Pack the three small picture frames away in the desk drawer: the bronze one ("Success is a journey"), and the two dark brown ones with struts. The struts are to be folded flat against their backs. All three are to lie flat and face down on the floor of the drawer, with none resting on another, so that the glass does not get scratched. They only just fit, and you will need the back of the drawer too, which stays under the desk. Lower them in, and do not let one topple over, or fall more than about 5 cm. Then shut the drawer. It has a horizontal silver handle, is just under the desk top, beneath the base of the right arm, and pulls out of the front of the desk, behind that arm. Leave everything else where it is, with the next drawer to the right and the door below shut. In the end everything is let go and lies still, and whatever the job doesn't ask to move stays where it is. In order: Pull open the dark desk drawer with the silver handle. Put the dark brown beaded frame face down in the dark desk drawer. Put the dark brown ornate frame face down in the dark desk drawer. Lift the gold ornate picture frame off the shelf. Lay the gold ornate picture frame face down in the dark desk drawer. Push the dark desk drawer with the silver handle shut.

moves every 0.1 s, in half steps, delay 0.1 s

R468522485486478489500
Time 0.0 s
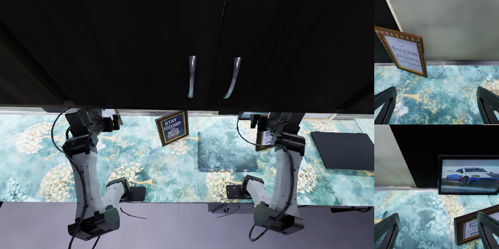C558 R591656358497553585600503502098 L415657355498553585600502501098

R435546470472456478500
R412562450464436470500
R409564439459428464500
R419562429459426463500
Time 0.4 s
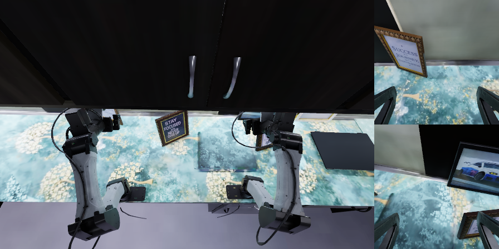C558 R581663354485564575597495524098 L415657355498553585600502501098

R423562422459424463500
R433564412461424463500
R441564405461424463500
R448562401462426465493
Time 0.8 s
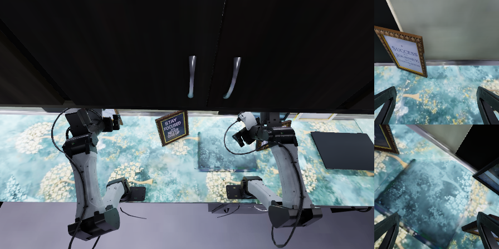C558 R569671345473580554582489557098 L415657355498553585600502501098

R452562400462426467493
R459562395462428467488
R464566390460428467492
R471566385458428466488
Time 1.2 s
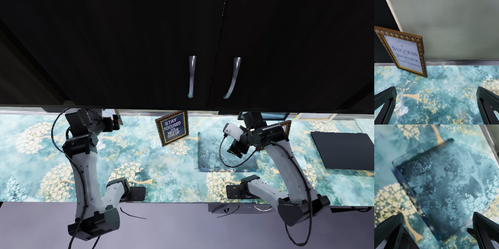C558 R559679333470591529551489586088 L415657355498553585600502501098

R478562385458428466492
R486558384460428469488
R491554381462428469492
R497550381462428469489
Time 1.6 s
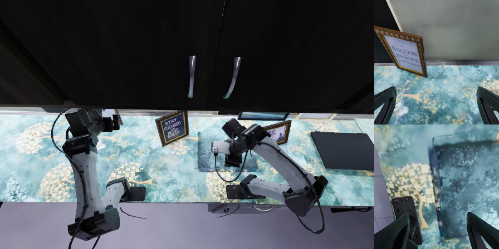C558 R550690315481598498507503600071 L415657355498553585600502501098

R499544379462426469493
R506544378460428469488
R508540375459428471491
R518538371457428470487
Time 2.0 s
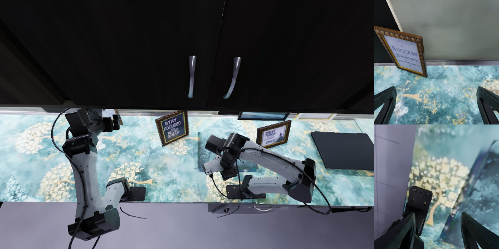C558 R547698299501598480467520593056 L415657355498553585600502501098

R524536370457428470492
R534538372458430468489
R537538375460430469492
R548540381460430469489
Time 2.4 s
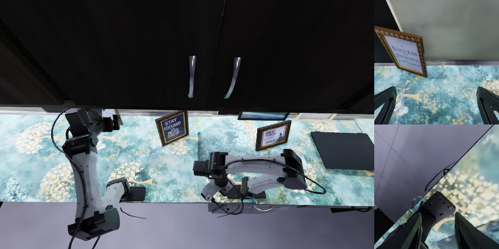C558 R548706280526592470437540567041 L415657355498553585600502501098

R557542386460428469492
R572546395460430469489
R583548401460428469492
R594550416460428469500
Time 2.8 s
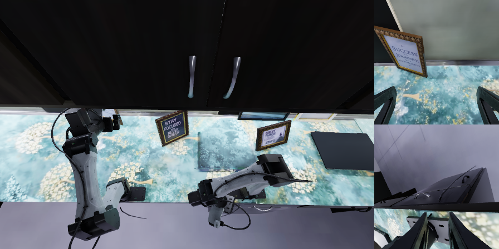C558 R555715263551582474424558529026 L415657355498553585600502501098

R602550426460428469500
R610550444460430469500
R616550455458430468500
R622550473458430466500
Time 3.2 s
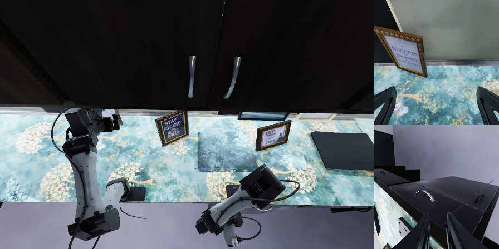C558 R568725253568572486427568492024 L415657355498553585600502501098

R624548486460430467500
R624546502460432465500
R622544512460432465500
R618540523463436463500
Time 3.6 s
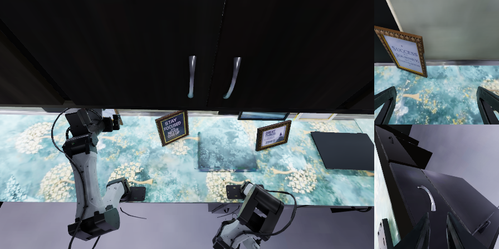C558 R588737251579561510452571448024 L415657355498553585600502501098

R612538530465438464500
R599530542477444466500
R591522552486448468500
R563506542497470475500
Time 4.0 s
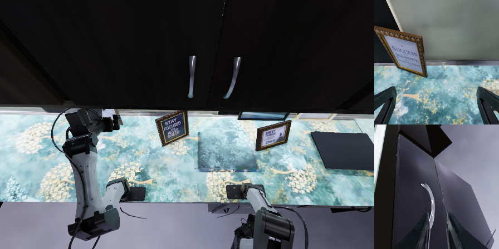C558 R604746256578554532486565425024 L415657355498553585600502501098

R537492526502490480500
R517482514507504485500
R514478513511506488500
R513476517513506488500
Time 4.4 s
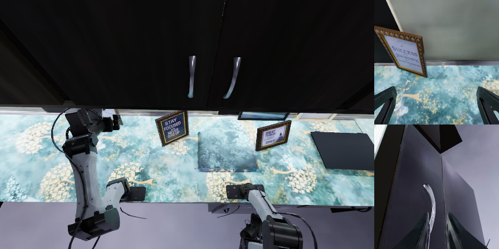C558 R609749258576552539498561421024 L415657355498553585600502501098

R513476517515506489500
R510478519514504491500
R507482516514504493500
R505486513511502496500
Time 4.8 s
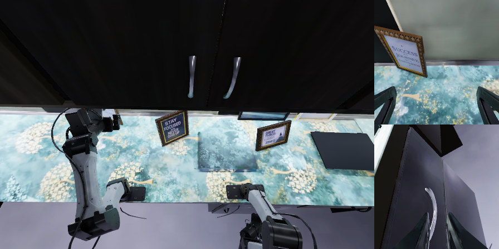C558 R610747258578549538499562422024 L415657355498553585600502501098

R502490509506500499500
R501496506
hold
hold
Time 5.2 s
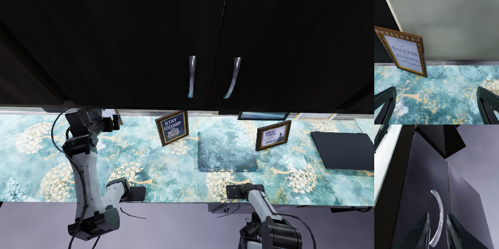C558 R611746260580546539499565424024 L415657355498553585600502501098

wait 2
R504522509498502500500
R509540516
R512552521496502499500
R510546510494502499500
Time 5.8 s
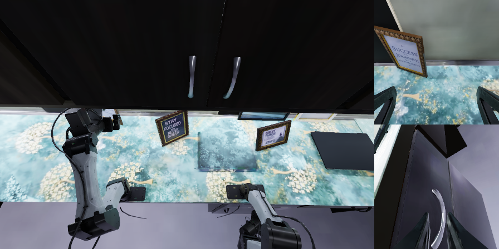C558 R611748263580545540500567426024 L415657355498553585600502501098

R510540502490502500500
R510534500490504498500
R510532508494502499500
R508528510
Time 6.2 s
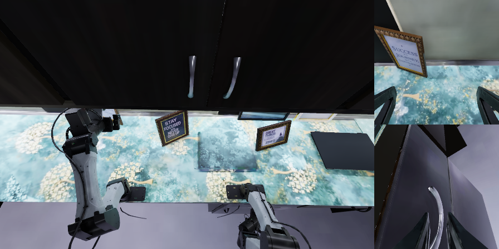C558 R612753265581545539500566425024 L415657355498553585600502501098

R509526508
R507524506496502499500
R509522508
R509522508
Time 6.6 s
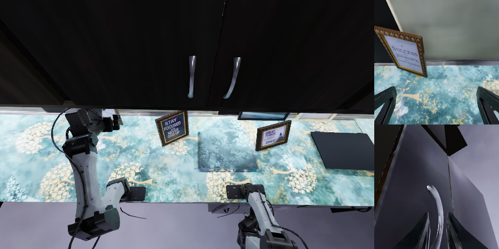C558 R613756267581545539500566425024 L415657355498553585600502501098

R507516506
R504512501
R502508498
R502508500
